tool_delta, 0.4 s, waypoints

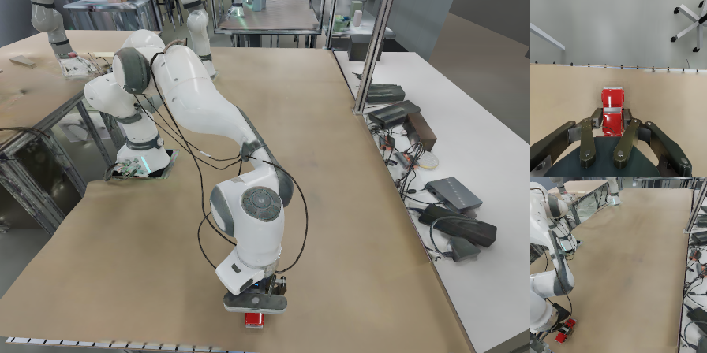R -24 686 285, -5 100 -4, -100 -4 2, 39. Camera 716, 0 67 75, 100 0 0

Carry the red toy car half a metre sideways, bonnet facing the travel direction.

R501493512505496502462
